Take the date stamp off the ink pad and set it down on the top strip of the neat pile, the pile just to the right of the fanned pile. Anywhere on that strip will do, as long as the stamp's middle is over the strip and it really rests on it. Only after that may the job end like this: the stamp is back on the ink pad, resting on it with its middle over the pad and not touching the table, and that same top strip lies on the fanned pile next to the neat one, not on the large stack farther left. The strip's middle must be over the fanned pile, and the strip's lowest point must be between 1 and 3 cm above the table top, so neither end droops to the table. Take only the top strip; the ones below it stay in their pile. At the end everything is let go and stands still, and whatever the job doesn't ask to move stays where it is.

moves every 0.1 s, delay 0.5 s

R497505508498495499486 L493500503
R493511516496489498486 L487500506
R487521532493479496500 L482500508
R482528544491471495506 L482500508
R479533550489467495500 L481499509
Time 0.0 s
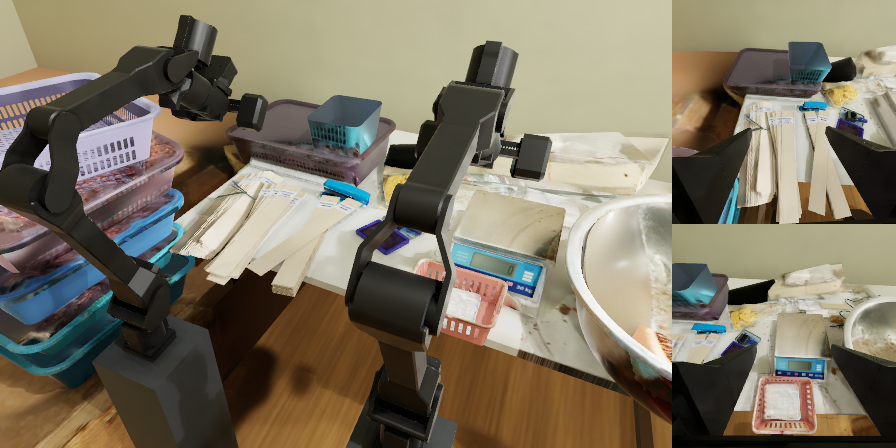C535 R555590420535563569591497458086 L446593469529565571592500462087

R479533551489466494500 L482500509
R479533552489466494500 L483499508
R479534551489465494500 L485499507
R481535546489465494500 L491499504
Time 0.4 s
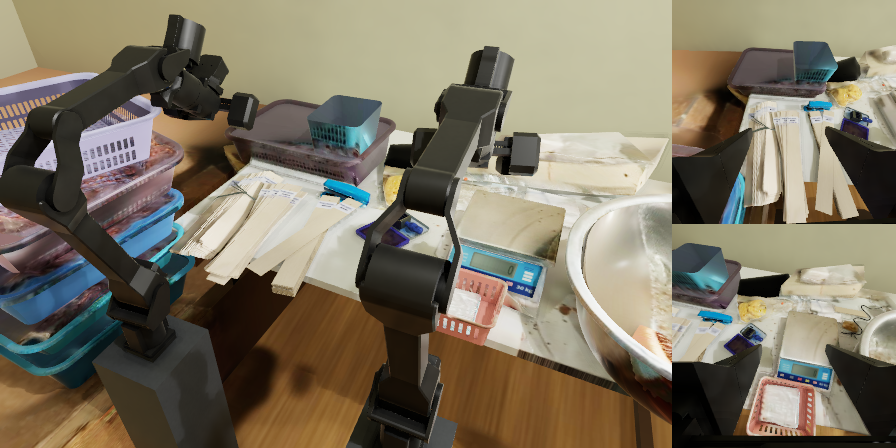C535 R552596428523567570597491477073 L441593472528565571593501462086

R482536541489465494500 L497500501
R484541535488474496500
R485546531486482499500
R490546521487492501500
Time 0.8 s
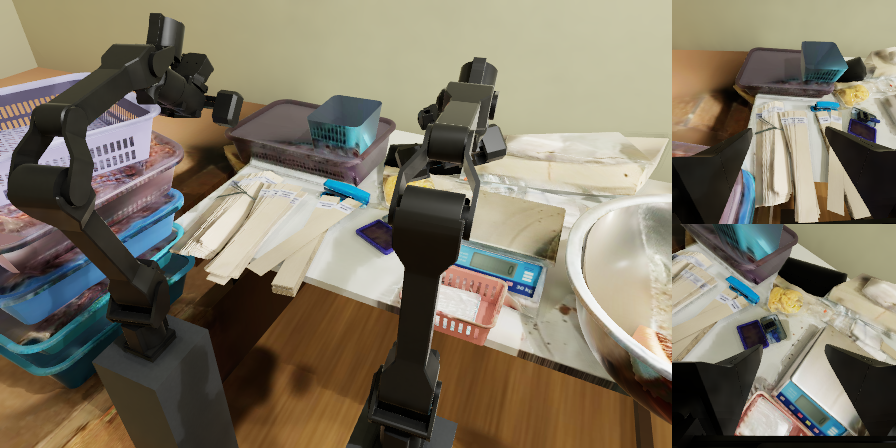C535 R544610449496577563595484526072 L434593475529565570593500462086

R494543513489497501500
R498532506492500501500
R498521503494500501500
R499509501
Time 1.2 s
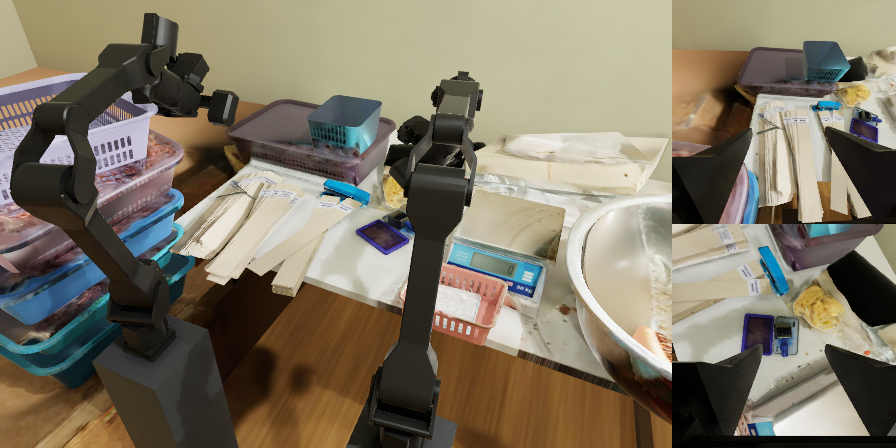C535 R537626466478587544575487565072 L432593476529565570592500462086

R500503501
hold
hold
hold
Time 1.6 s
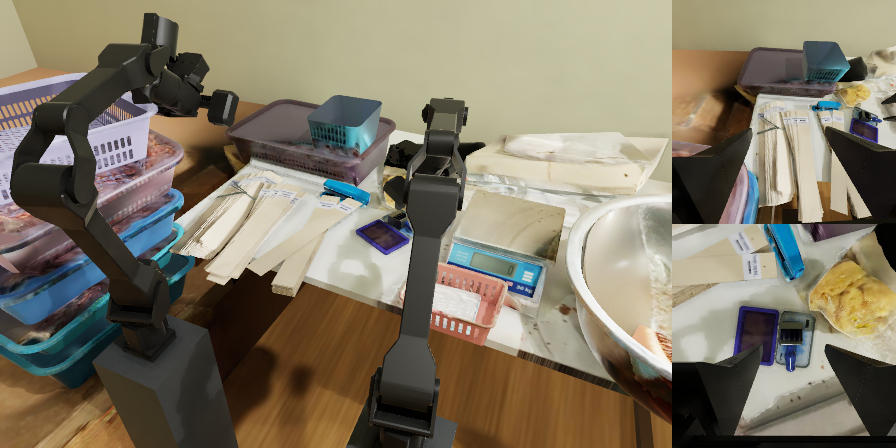C535 R534642470474592529571498570072 L432593476529565570592500462086

hold
R498510504500501500500
R496519508499502500500
R493526509
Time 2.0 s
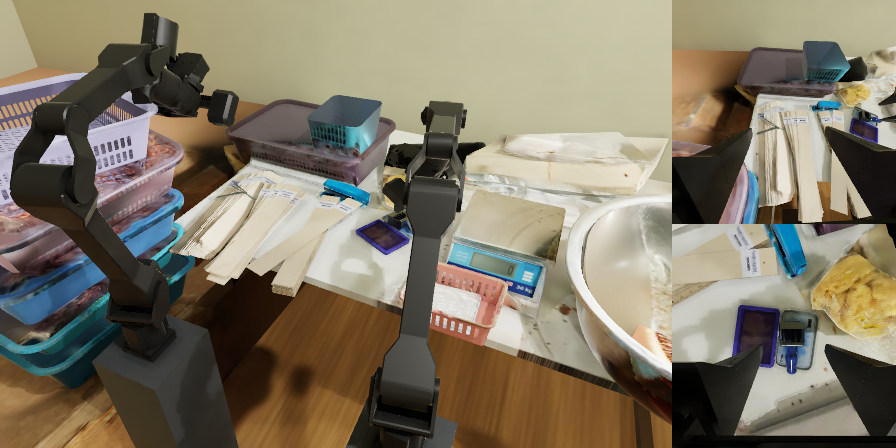C535 R534644471474592528571499570072 L432593476529565570592500462086

R493526508
R493522507
R495520506
R497511503500500500460
R499504501500500500460
R500500500500500500470
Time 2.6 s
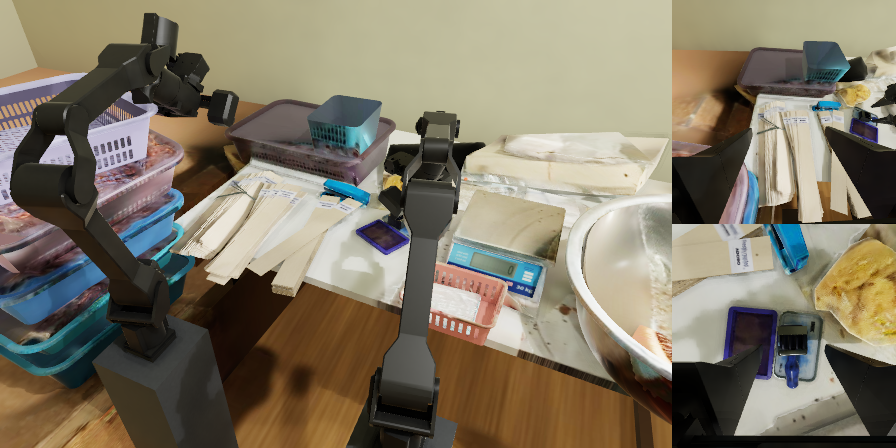C535 R532651473474593527572500569072 L432593476529565570592500462086

R501499500500500500489
R501500501500500500491
R501500500500500500491
R500500500500500500491
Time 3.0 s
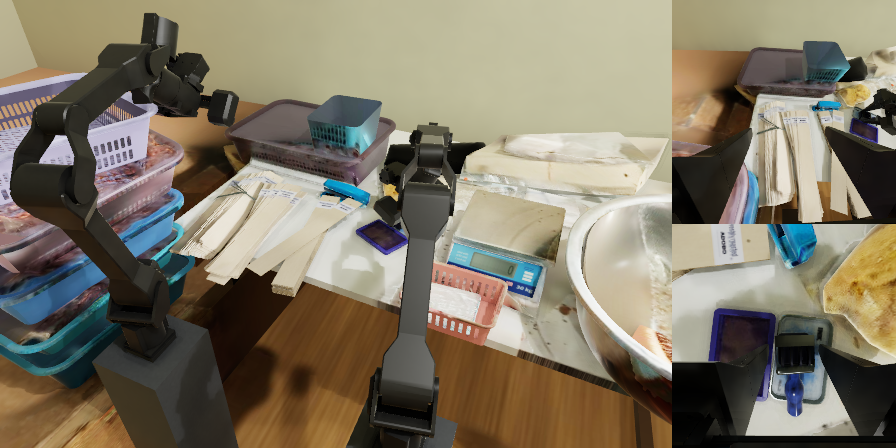C535 R531658475474593527572500569048 L432593476529565570592500462086

R499492500
R500484500502500500490
R496475499
R492472497
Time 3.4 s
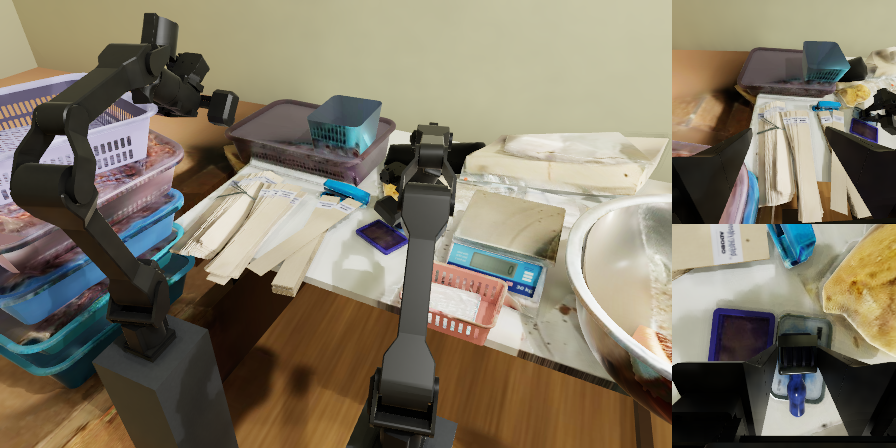C535 R531658475474593527572500569038 L432593476529565570592500462086

R490477498
R491485498
R495494499
R498498499
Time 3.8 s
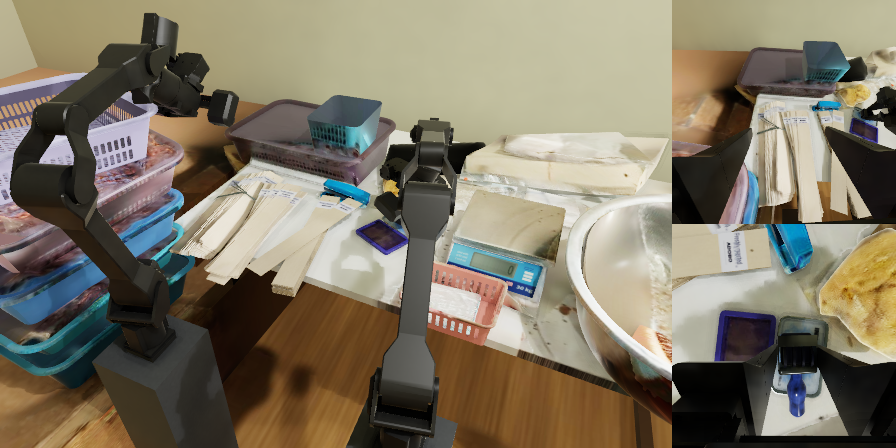C535 R531654475474593528572499569038 L432593476529565570592500462086

hold
hold
hold
hold
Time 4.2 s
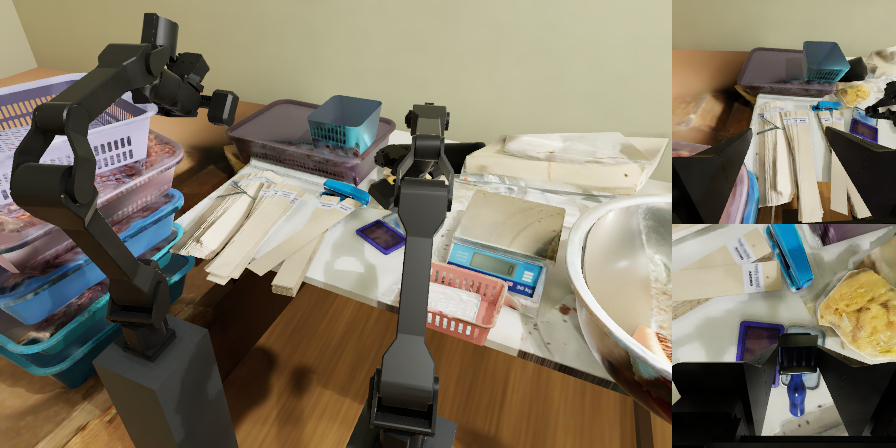C535 R527646474474592529572499569038 L432593476529565570592500462086

R495499499501506500490
R488499497501511500490
R476500493500521500490
R467500490499528501490
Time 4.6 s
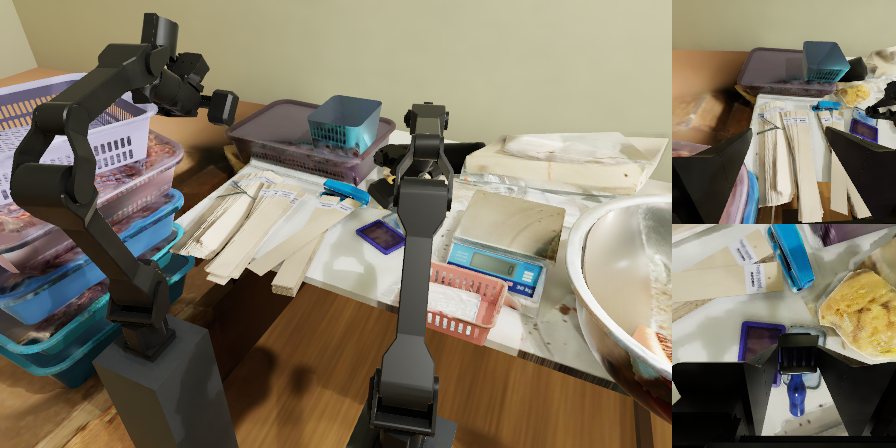C535 R527646474474592528572499569038 L432593476529565570592500462086

R462500489499533501490
R461499489500535501490
R461498488500536501490
R462498488500535501490
R462499488499535501490
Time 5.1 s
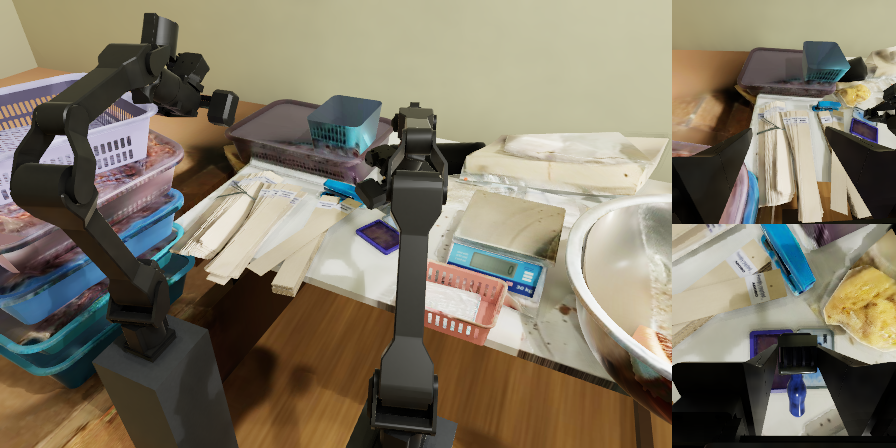C535 R521645472481592533585498553038 L432593476529565570592500462086

R461499487499535501490
R463499488500534501490
R464500489500533501490
R473503492499528501490
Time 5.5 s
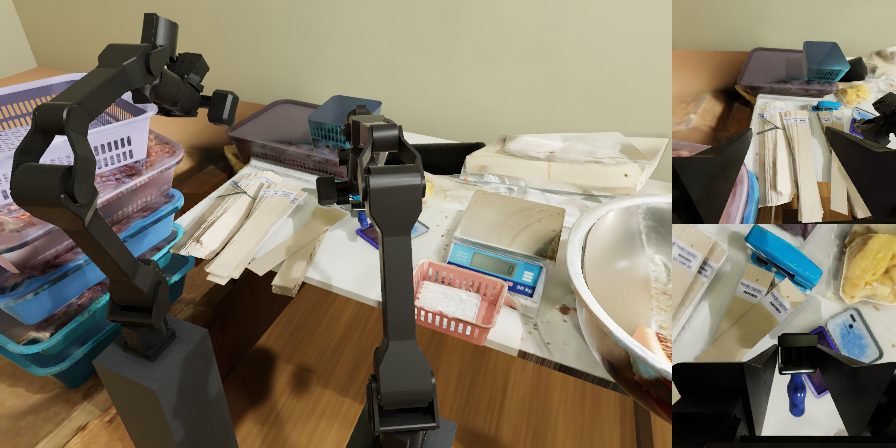C535 R504645467498592538600499507038 L432593476529565570592500462086

R481504494499524500490
R488509496500514500490
R489512497500506500490
R492515497
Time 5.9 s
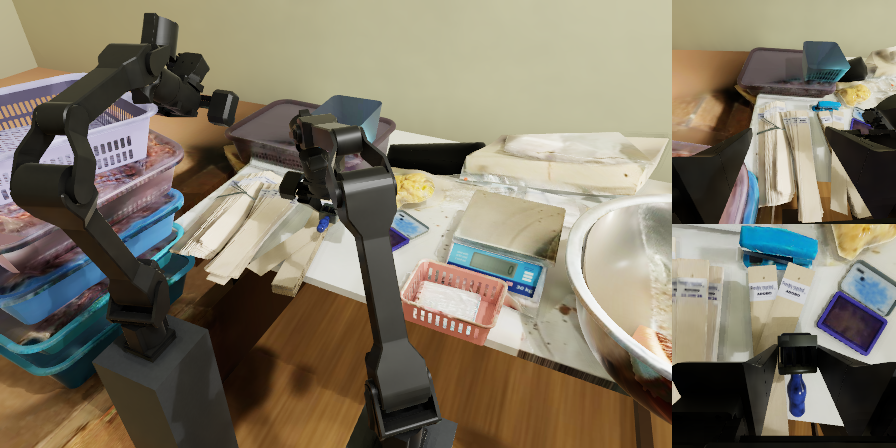C535 R488644462515593534592500461038 L432593476529565570592500462086

R498515499
R500509500500500500532
R501504500500500500532
R500501499500500499523
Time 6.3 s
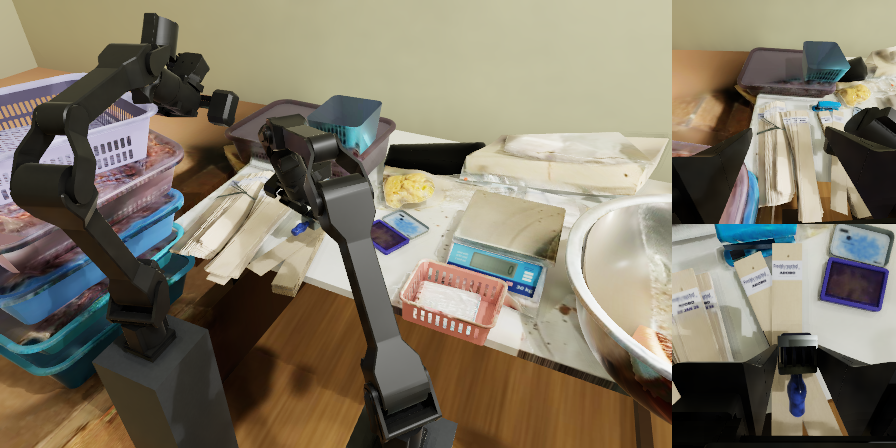C535 R481647459523593528577500437037 L432593476529565570592500462086

hold
hold
hold
hold
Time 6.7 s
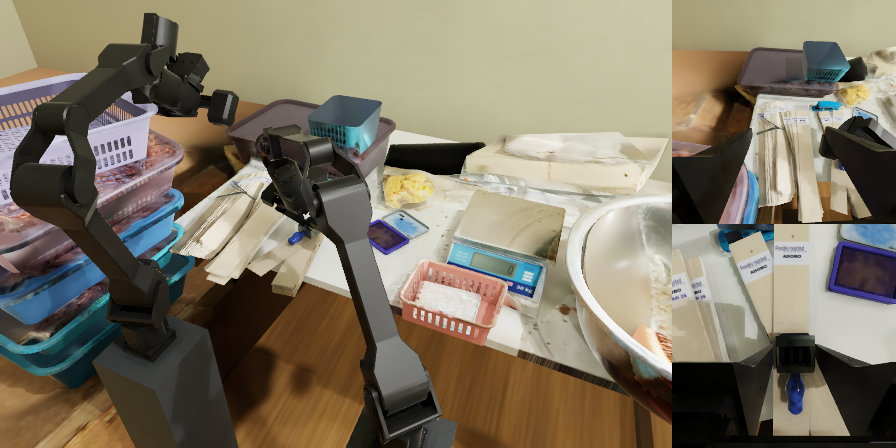C535 R479651459523593528577500436056 L432593476529565570592500462086

hold
hold
hold
hold
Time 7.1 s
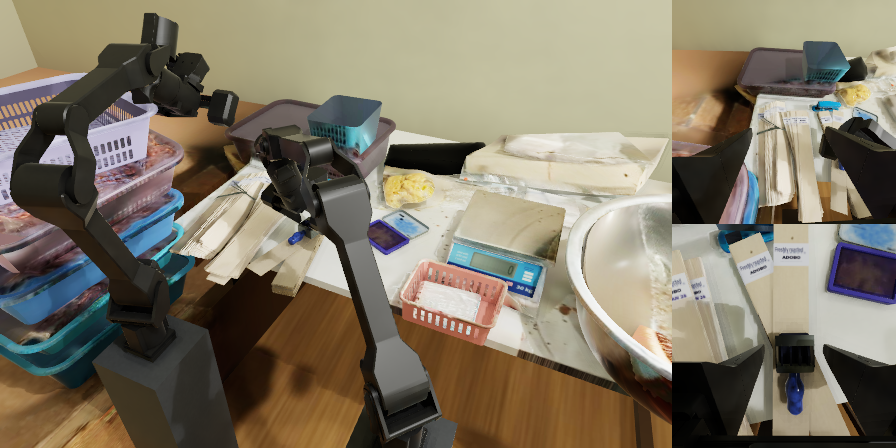C535 R479651459524593528577499436068 L432593476529565570592500462086

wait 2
R501500501500500500460
R500500500500500500460
R500500500500500500474
R500500500500500500491
R500500500500500500492
R500500500500500500492
R502490500
R503481500
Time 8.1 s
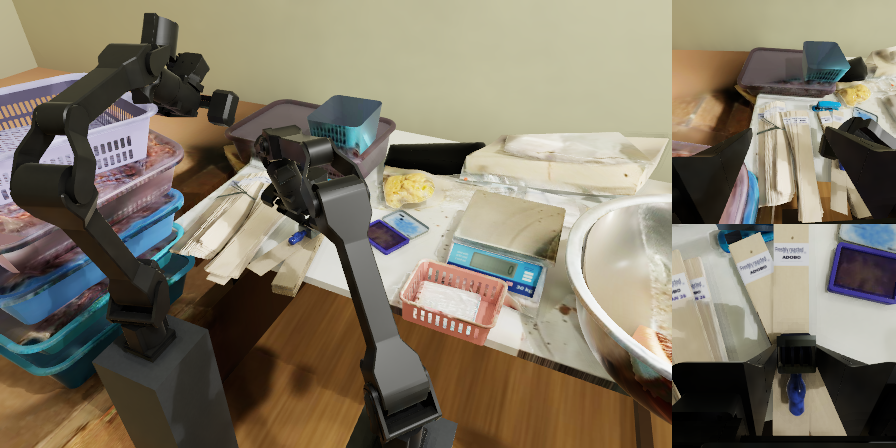C535 R479651459524593528577499436037 L432593476529565570592500462086

R513481503500489500490
R523485506501478501490
R533495507500469500490
R536499508500467500490
R537501508500465499490
R538500508501465499490
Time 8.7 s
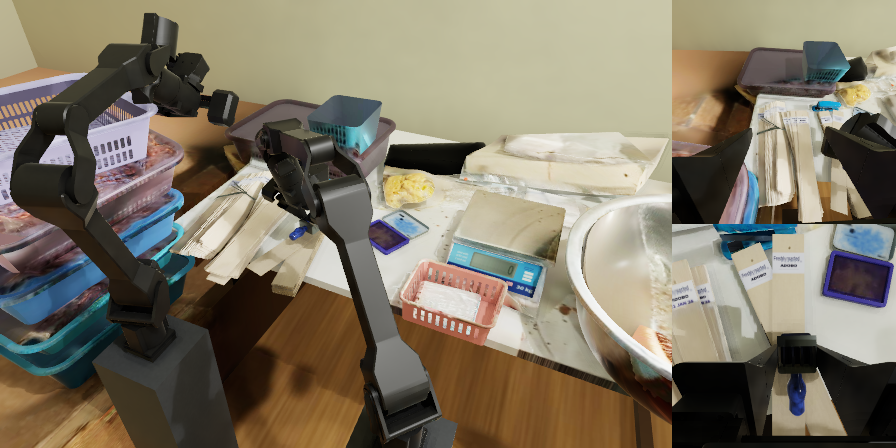C535 R481647459524593528578499438036 L432593476529565570592500462086

R538500508501465500490
R538500507500466500490
R532502506500469500490
R526505505501472500490
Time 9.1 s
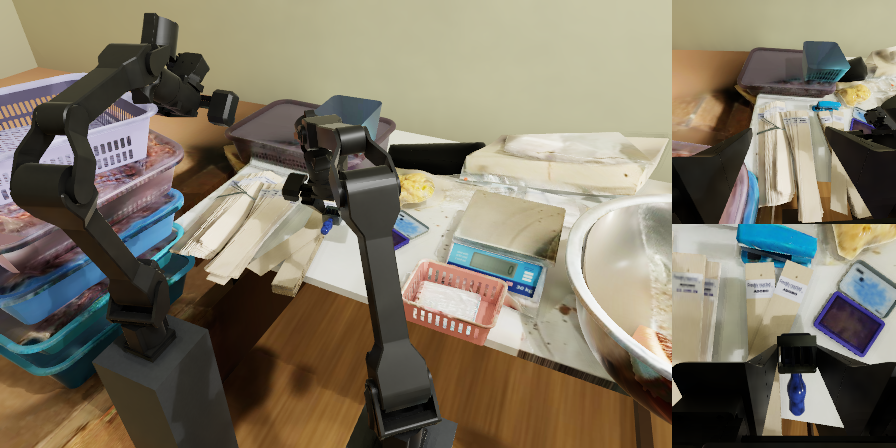C535 R494644462509593535597500475036 L432593476529565570592500462086

R518509504501480500490
R514513503500487500490
R508518502500494500490
R505522502
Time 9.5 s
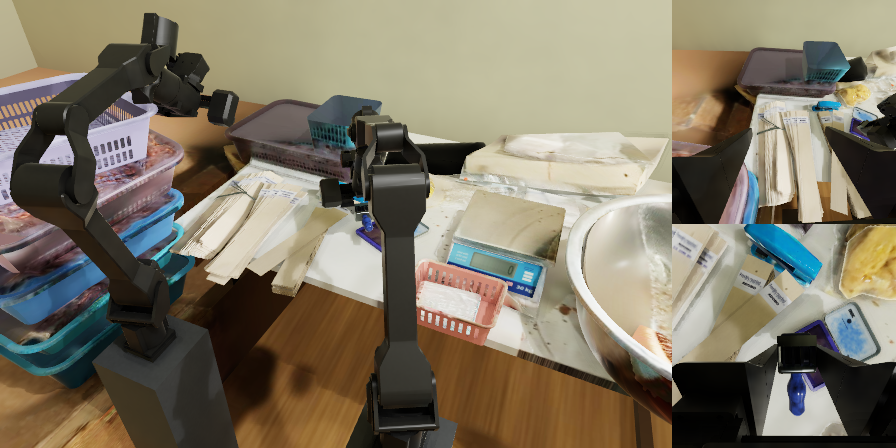C535 R510645465492593536598500521036 L432593476529565570592500462086

R502521501
R501517501
R500509500
R500503500
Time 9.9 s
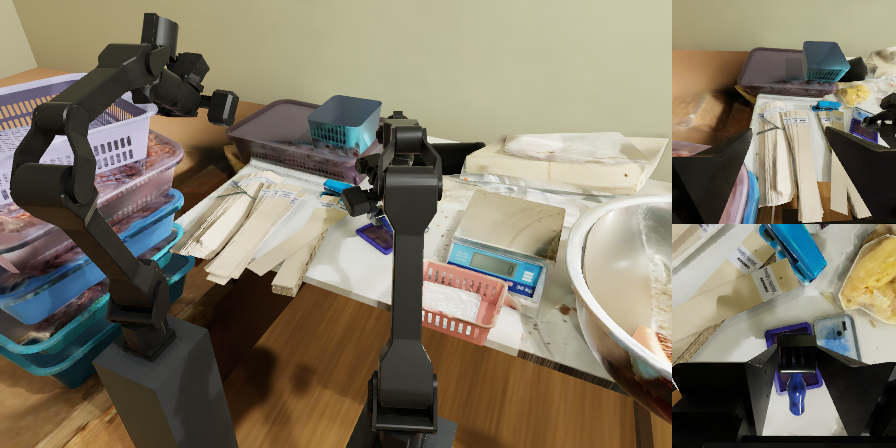C535 R517649467483593533589500545036 L432593476529565570592500462086

hold
hold
hold
hold
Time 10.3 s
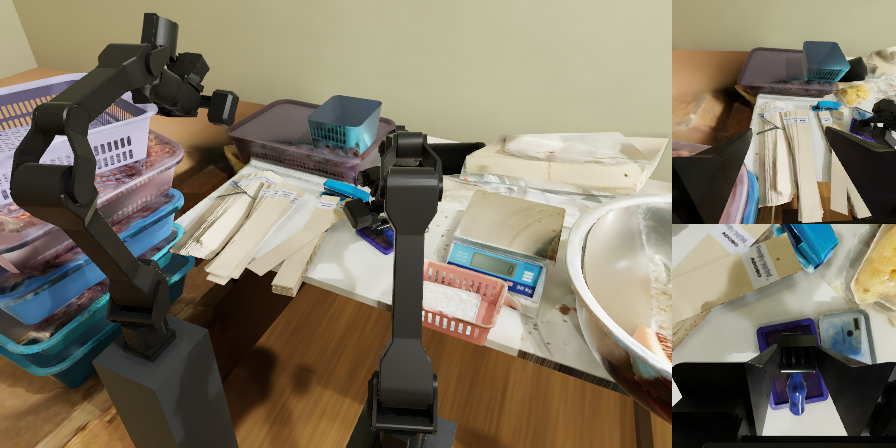C535 R518656467483593533589500546036 L432593476529565570592500462086

R500499501500500500529
R500500500500500500529
R500500500500500500521
hold
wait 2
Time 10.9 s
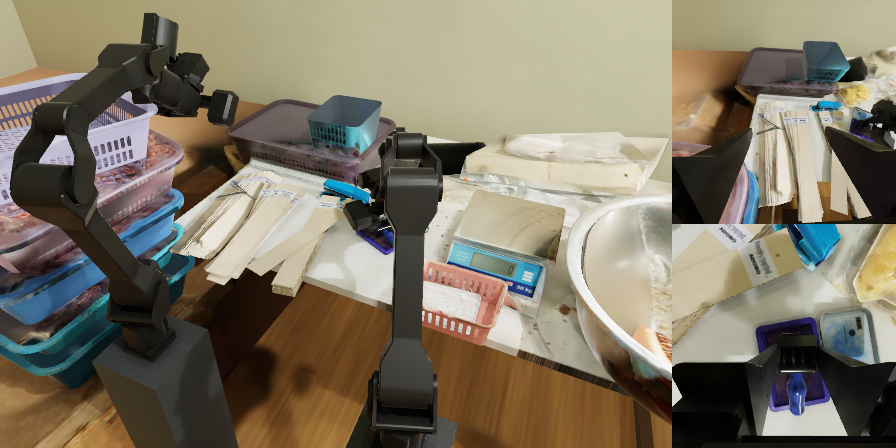C535 R518657467483593533589500546040 L432593476529565570592500462086

hold
hold
R502491497 L508506499497501503472
R504482493 L516513498494502505472
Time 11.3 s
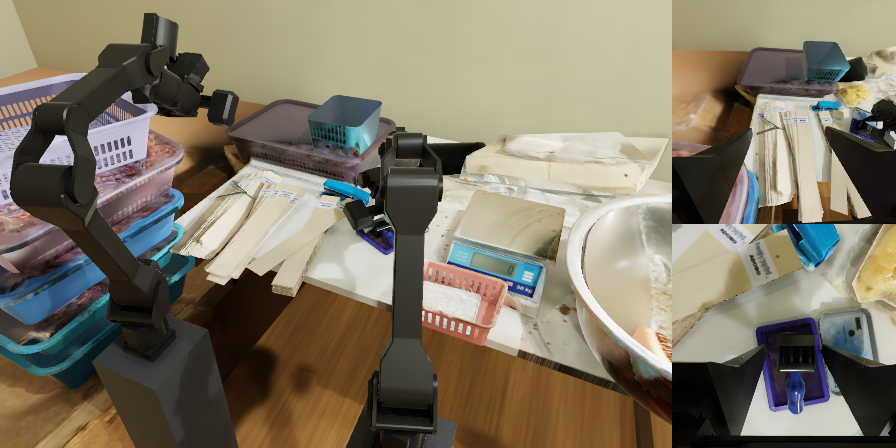C535 R518657467483593533589500546064 L432593476529565570592500462086

R508465484 L531525497489504508485
R511453477 L541534495484506510507
R518453466501506500500 L549541494481507512500
R523459458502511500500 L549542494481506513500
R527468450501514501500 L550542494481507513500
R528471448501514501500 L550541494481507513500
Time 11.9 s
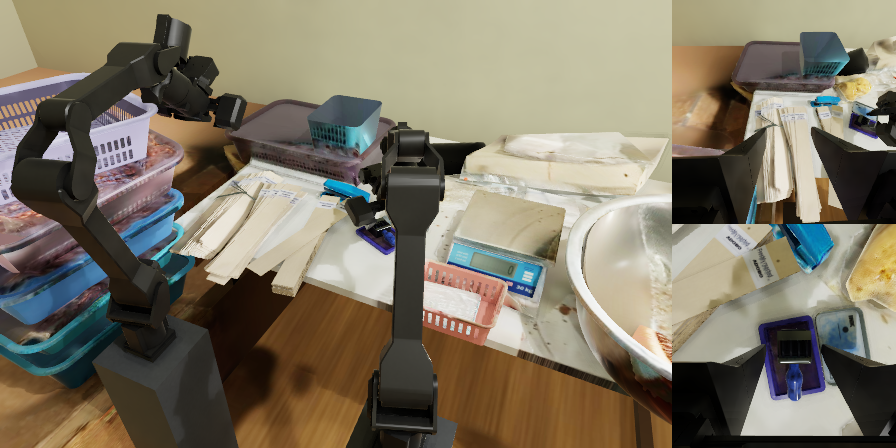C535 R519652465483593533589500546064 L437596475527570566591503460055

R528473449501514500500 L549542494480507513500
R527474451502514500500 L550542494480507513500
R524478458502512500500 L545545495481507512500
R519482465501510501500 L541546496482506512500
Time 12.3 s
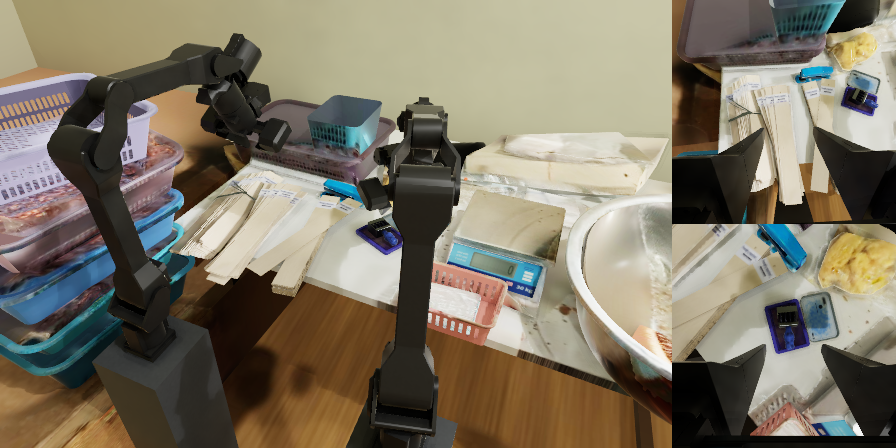C535 R527634451486592536593500537064 L456612472519588543586506450057

R512487476501506501500 L528544499489504507500
R508491483501504500500 L519539501496501502500
R503496492 L509529503
R501499498 L504520502
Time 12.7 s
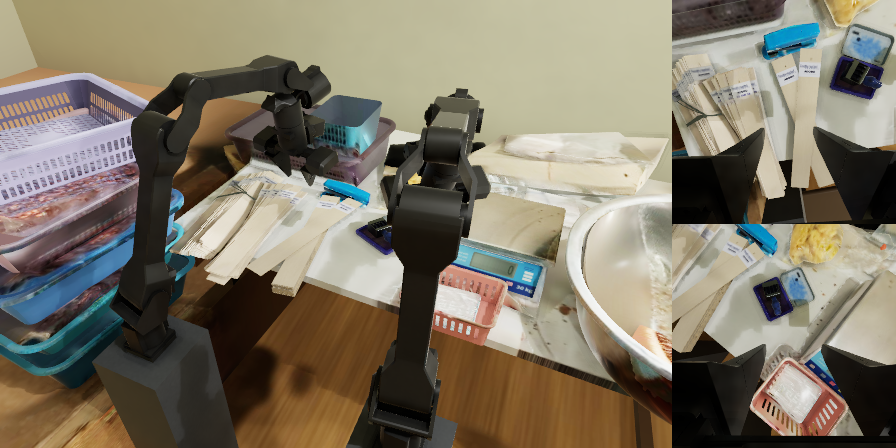C535 R538623431493591541598499519064 L475630470505599516579506439057

L501510501
L500503501
hold
hold
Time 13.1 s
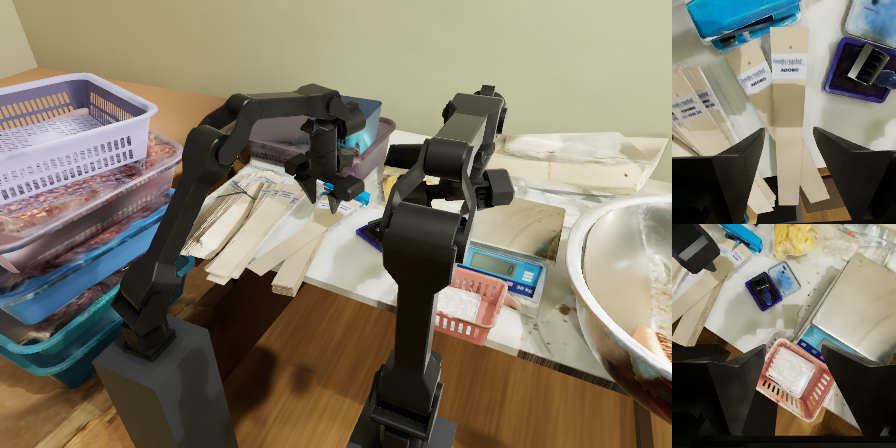C535 R543618422496590542599500510064 L486646469497600503576504435057

hold
hold
L500502500
L500504501
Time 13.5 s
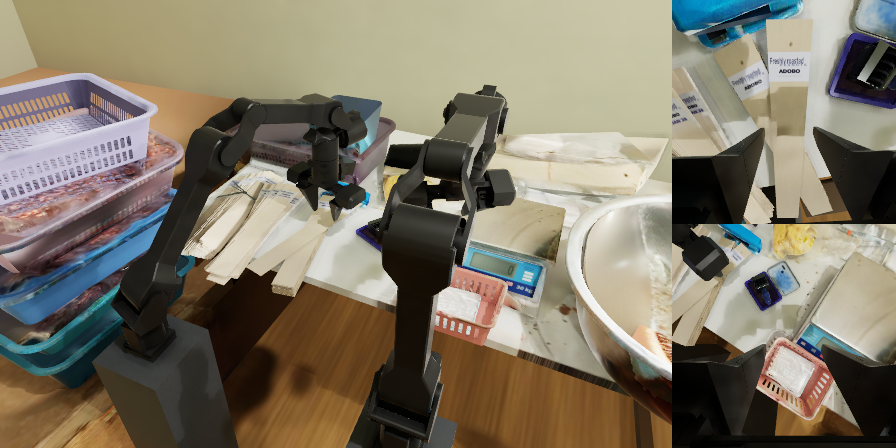C535 R543618422496590543600500510064 L486650469497600503576504435057

L500505499
L500505500
L499505500
L500504500
L500505500
L500504500
L500504500
L499505500
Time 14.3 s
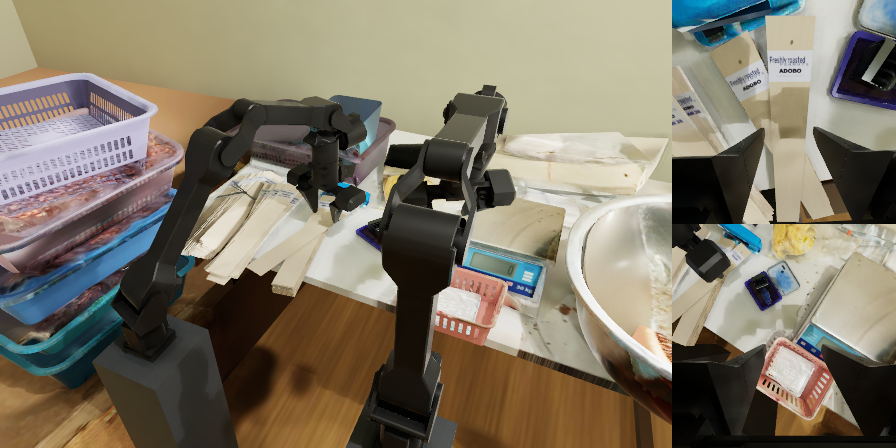C535 R543618422496590542600500510064 L486652469497600503576504435057

L499505500
L500504500
L500504500
L500504500
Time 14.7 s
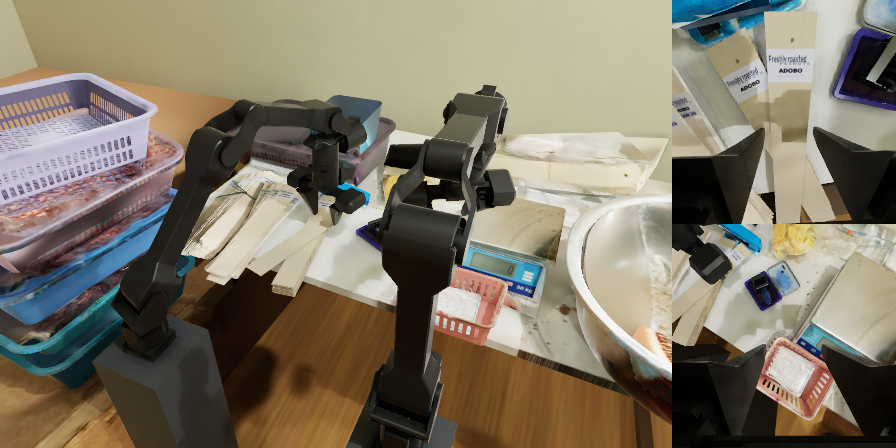C535 R543618422496590542599500510064 L486653469497600503576504435057

L500505499
L500500500
L500500500
hold
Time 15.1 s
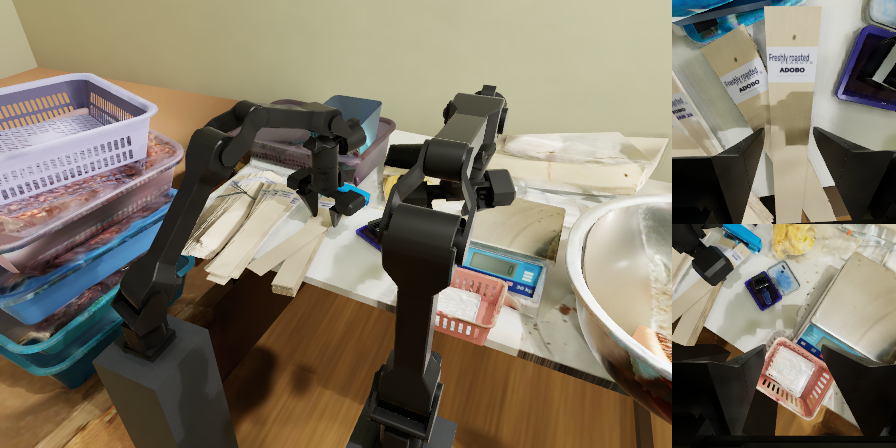C535 R543618422496590542599500510064 L486655469497600503576504436057

hold
hold
L500500500
L501499500
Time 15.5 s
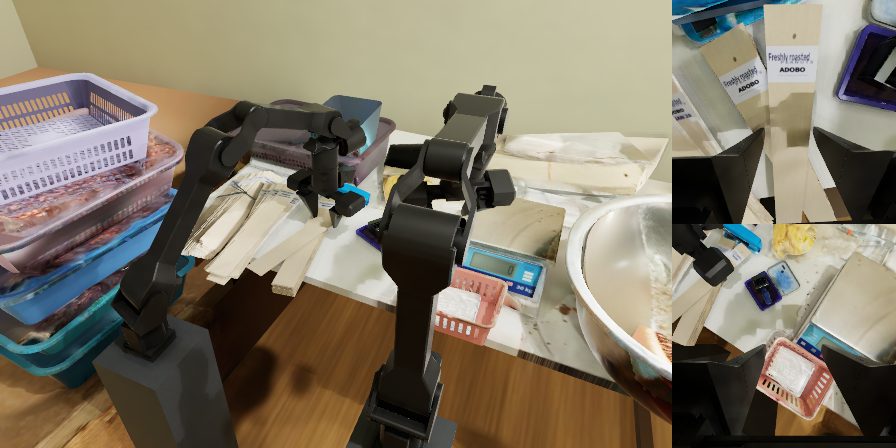C535 R543618422496590542599500510064 L486655469497600503576505436057

L500499499500500500480
L500500499500500500480
L500500499500500500491
hold
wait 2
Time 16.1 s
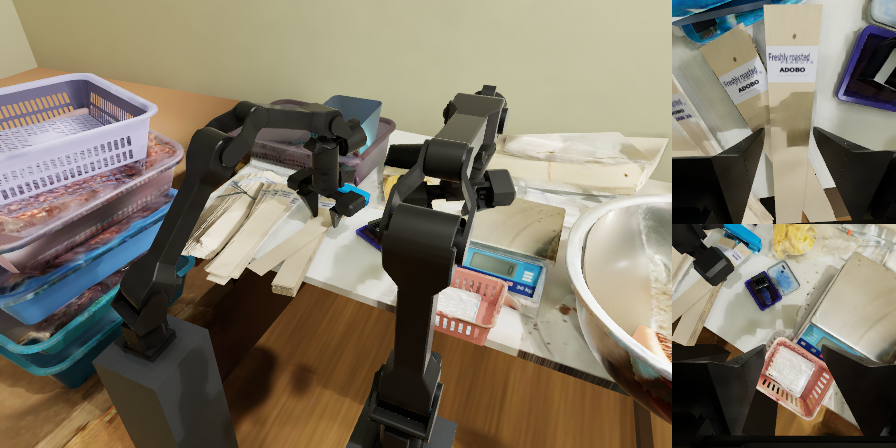C535 R543618422496590542599500510064 L486655470497600503576505436052

L500493499500500500506
L499485500
L501487501
L501494501
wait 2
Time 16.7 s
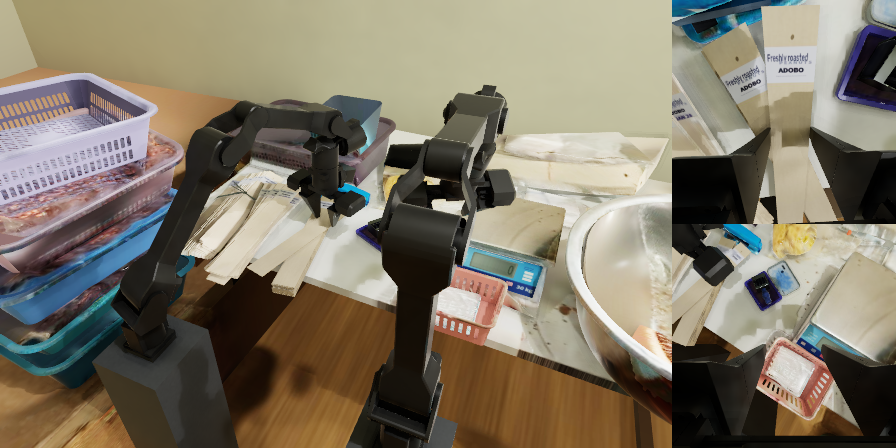C535 R543618422496590542599499510064 L486655470497600503576505436042

hold
L493493502
L487486504
L470486511501494500500
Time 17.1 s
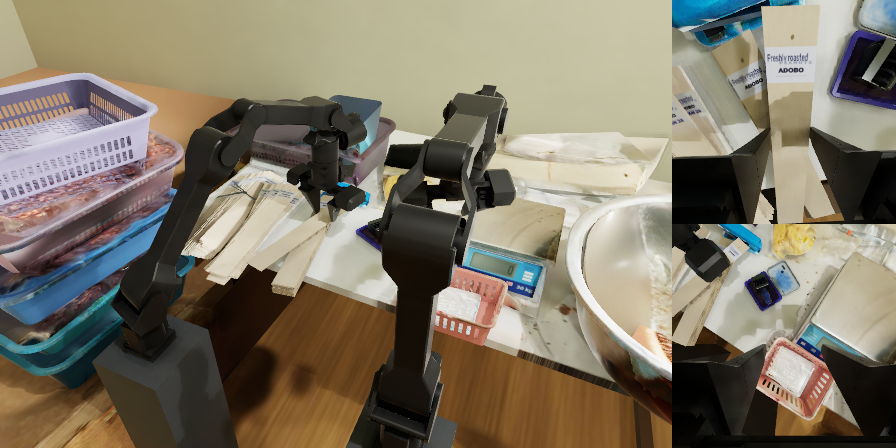C535 R543618422496590542599499510064 L486651469497600503576505436042

L457490516502490499500
L449496518502487499500
L449499518502486499500
L457502515502487499500
L465503513502489499500
L477508509501494499500
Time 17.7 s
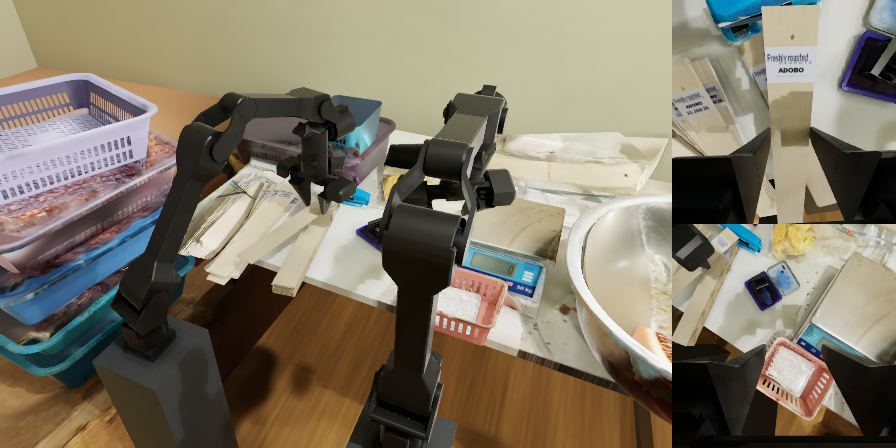C535 R543618422496590542599499510064 L478647472497600503579504439042

L485511506501497499500
L493514503
L498514501
L500508500
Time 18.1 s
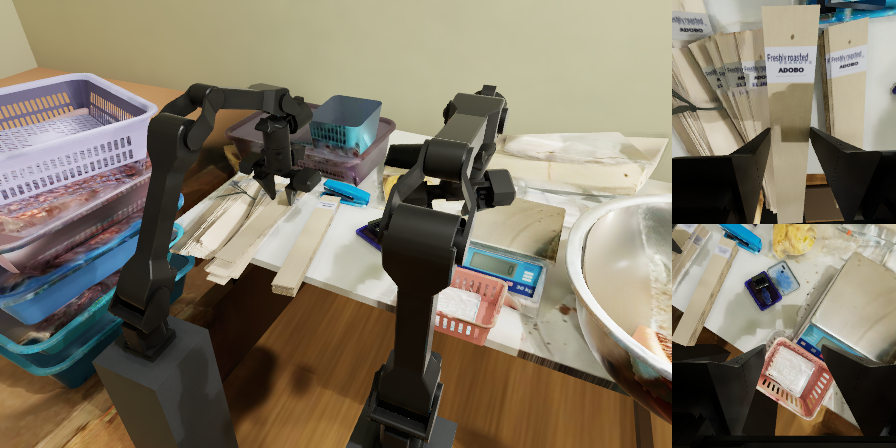C535 R543618422496590542600499510064 L460647479498600506589504455042

L500503500
hold
hold
L500500500500500500514
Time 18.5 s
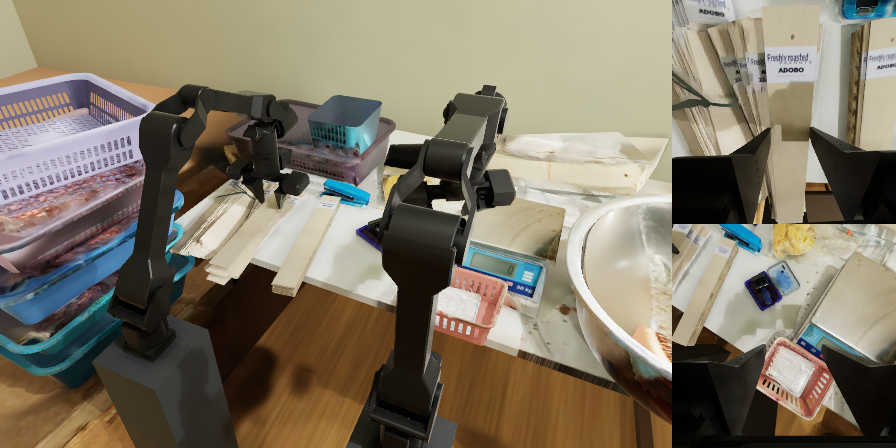C535 R543618422496590542600500510064 L454651481498600507591504459042

L500499500500500500514
L500500500500500500509
hold
hold
hold
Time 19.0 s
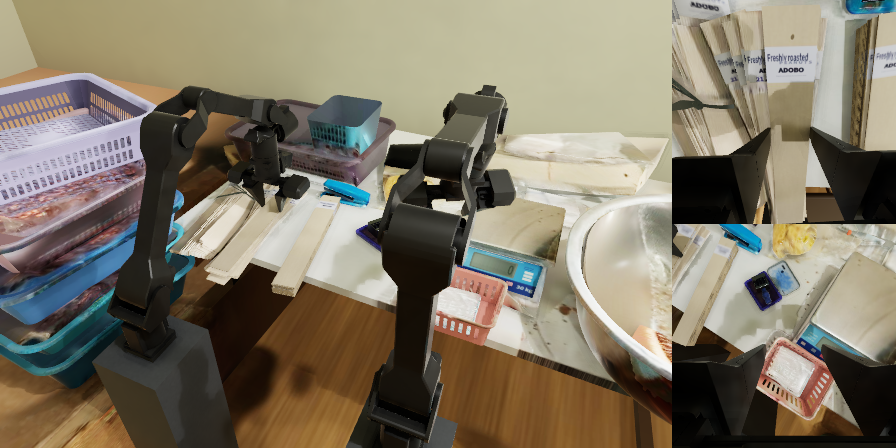C535 R543618422496590542600500510064 L454653481498600507591504459044

hold
L500489499500500500516
L499479499500500500516
L499461495504500497506
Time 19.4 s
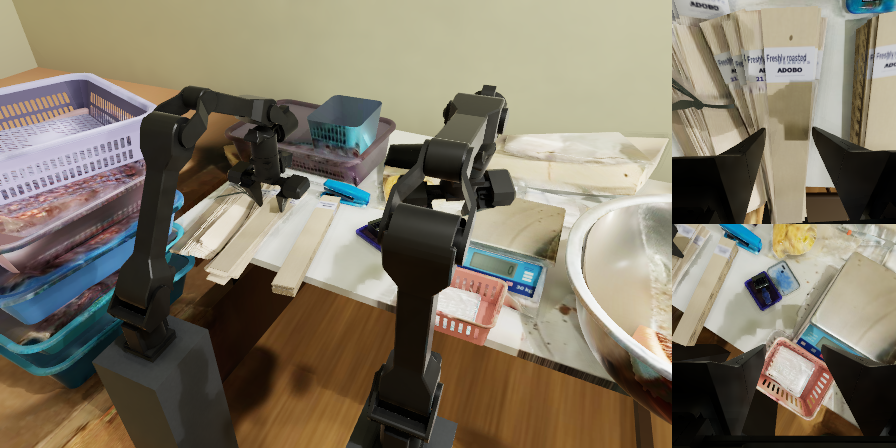C535 R543618422496590542600500510064 L454653481498600507591504459054

L497449489508500495500
L497450485510500493500
L495459484510500493500
L497473487508500495500
L498482492506500496500
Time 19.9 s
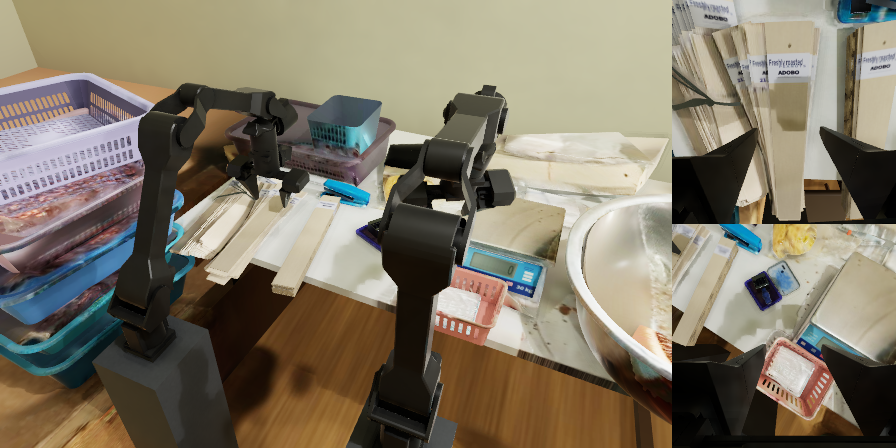C535 R543618422496590542600500510064 L454647480499600508591504459071

L499492496502500498500
L499497499
hold
hold
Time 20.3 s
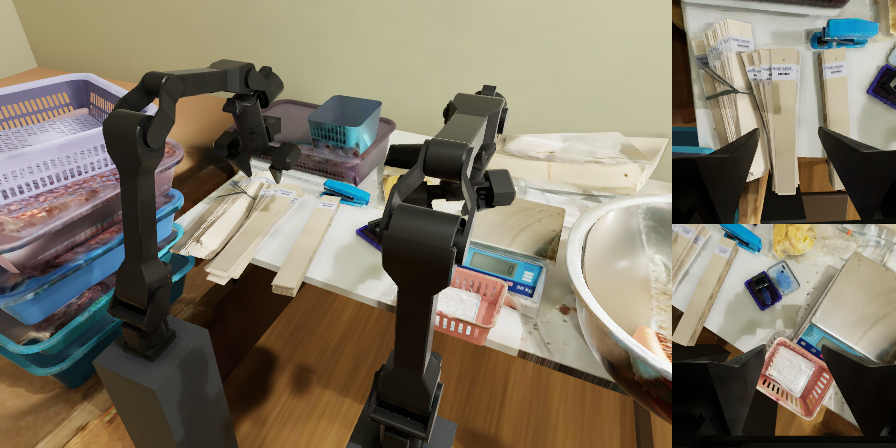C535 R543618422496590542600500510064 L453629475507598521591502459069

hold
hold
hold
hold
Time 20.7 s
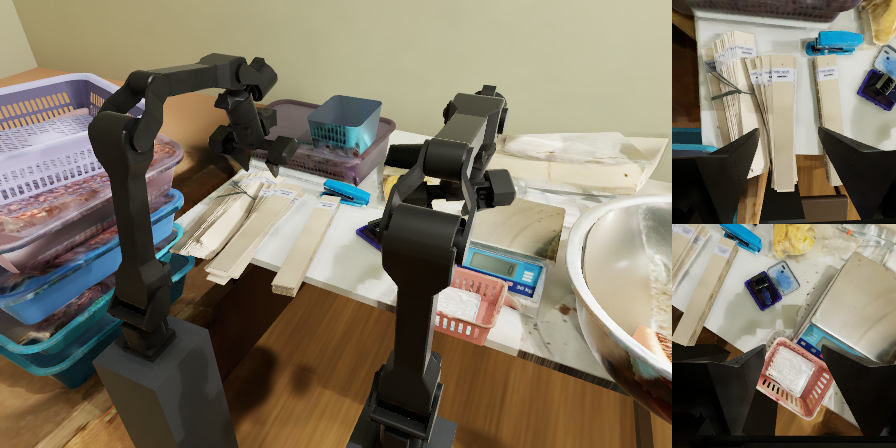C535 R543618422496590542600500510064 L452625474510597524591501459069

hold
hold
hold
hold
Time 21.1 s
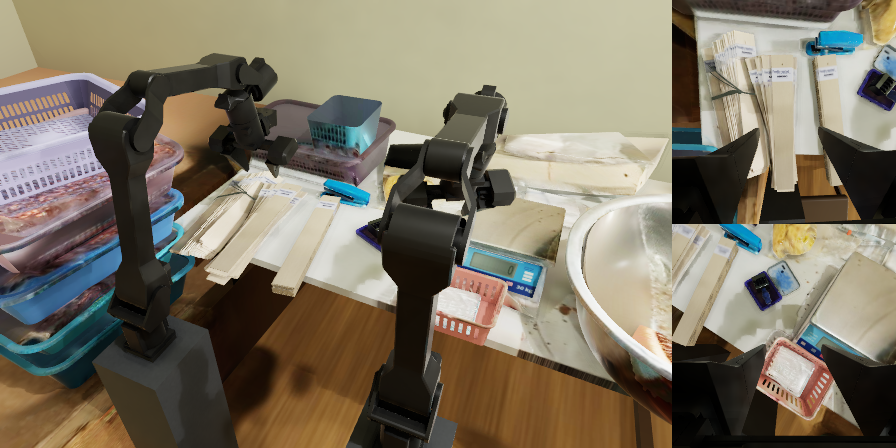C535 R543618422496590542600500510064 L452625474510597524591501459069

hold
hold
hold
hold
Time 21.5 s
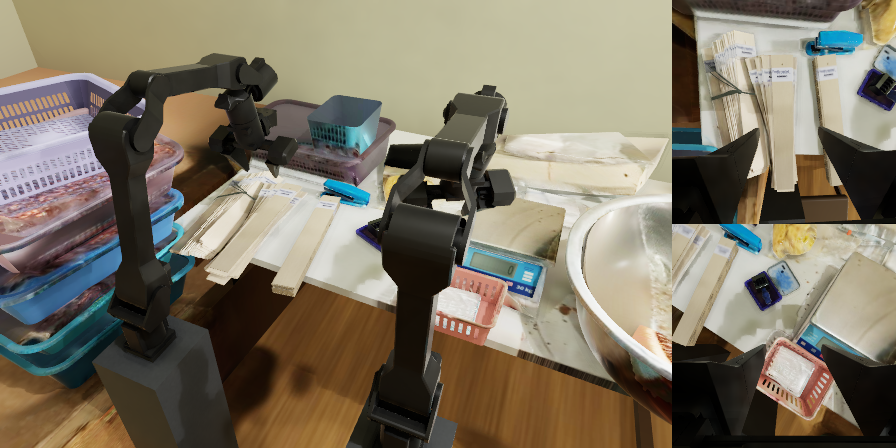C535 R543618422496590542600500510064 L452625474510597524591501459069

done
